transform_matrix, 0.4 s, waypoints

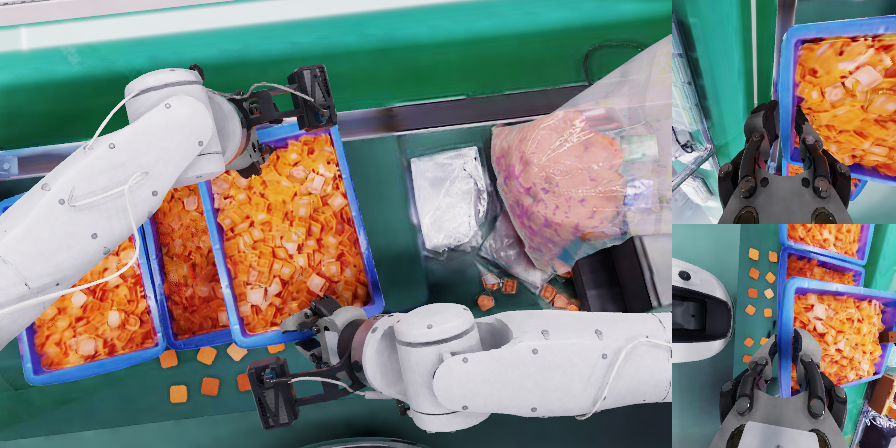R 307 38 177, 24 55 -80, 92 13 36, 21. L 546 59 176, 23 -28 -93, -97 -13 -20, 22. Camera 240 6 1151, 19 -2 -98, -12 -99 0
right matrix: -0.306 0.922 0.236 0.307 0.826 0.134 0.548 0.038 0.474 0.363 -0.803 0.177; gripper: 0.021
left matrix: 0.069 -0.970 0.233 0.546 -0.951 -0.134 -0.278 0.059 0.301 -0.203 -0.932 0.176; gripper: 0.022

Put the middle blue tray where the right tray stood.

right matrix: -0.290 0.927 0.236 0.331 0.833 0.123 0.540 -0.053 0.471 0.354 -0.808 0.163; gripper: 0.000
left matrix: 0.063 -0.971 0.232 0.568 -0.952 -0.128 -0.279 -0.028 0.301 -0.203 -0.932 0.165; gripper: 0.000
